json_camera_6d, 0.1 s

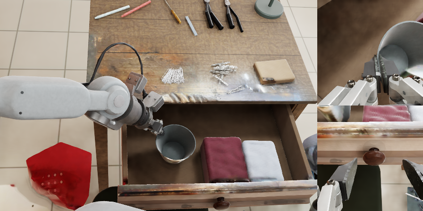R 183 271 936, -11 -33 94, 99 -1 12, 64. L 9 80 1079, 39 35 85, 79 33 -51, 3. Camera 1005, 10 -57 -81
{"right": {"position": [0.183, 0.271, 0.936], "rotation": [0.031, -0.943, -0.330, 0.993, -0.009, 0.119], "gripper": 0.064}, "left": {"position": [0.009, 0.080, 1.079], "rotation": [0.461, -0.875, 0.149, 0.795, 0.332, -0.508], "gripper": 0.003}}

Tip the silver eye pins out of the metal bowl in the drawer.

{"right": {"position": [0.178, 0.268, 0.947], "rotation": [-0.001, -0.979, -0.205, 0.990, -0.029, 0.137], "gripper": 0.064}, "left": {"position": [0.008, 0.087, 1.086], "rotation": [0.462, -0.874, 0.153, 0.795, 0.331, -0.508], "gripper": 0.000}}
